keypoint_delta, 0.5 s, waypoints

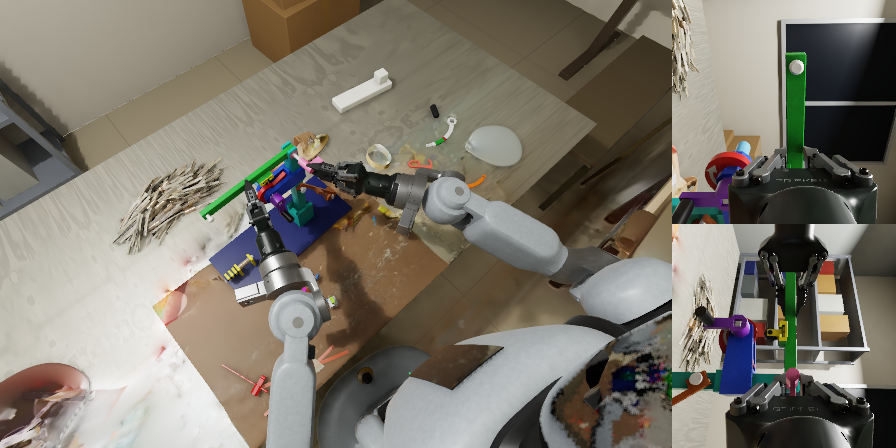R -54 630 437, -96 1 29, -1 -100 -2, 16. L -185 631 392, -40 0 92, -2 -100 0, 20. Camera 960, 0 90 44, 100 0 0

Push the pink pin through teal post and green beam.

R496500504499484499499516500 L500500500500520500500480500
